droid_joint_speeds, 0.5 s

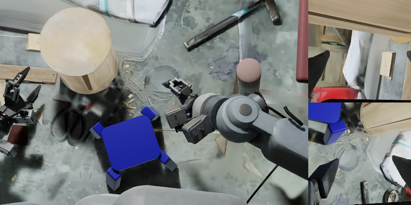R joints -30 44 -41 119 -31 -24 -48, 348 14 259, 29 49 -82, 70 48 54, 77. L joints 75 -45 -3 -51 52 -32 -47, 395 412 124, 90 -39 -22, -28 -12 -95, 101. Camera 106 31 1441, 18 2 -98, 10 -99 0

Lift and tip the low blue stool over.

[0.28, 0.48, -0.10, -0.50, 0.08, 0.18, -0.70, 0.23, 0.00, 0.00, 0.00, 0.00, 0.00, 0.00, 0.00, 0.00]
